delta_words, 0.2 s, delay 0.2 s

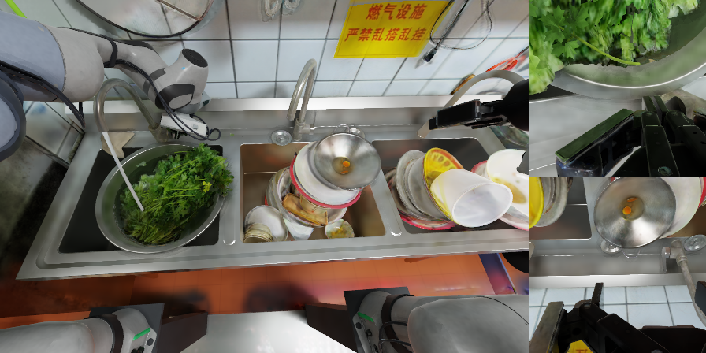R 384 303 302, -5 86 51, -100 -1 -7, 88. L -320 637 545, -43 90 0, -90 -43 -9, 6. Camera 937, 3 87 50, 100 -3 0

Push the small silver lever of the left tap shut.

L left 23 up 7 tipaway 1 cw 2 tipleft 1 open 2
